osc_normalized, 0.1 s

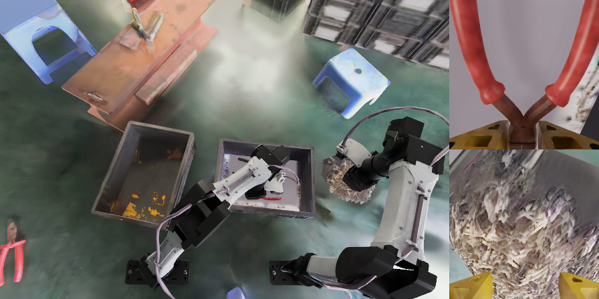R 272 -364 207, 12 -4 -99, 65 -75 11, 43. L 261 -78 31, -11 6 -99, -99 -4 11, 17. Camera 66 27 877, 39 -1 -92, 1 -100 1

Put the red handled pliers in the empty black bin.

[0.000, 0.000, 0.000, 0.000, 0.000, 0.000, 1.00, -0.006, 0.002, 0.121, -0.019, -0.016, 0.004, 1.00]
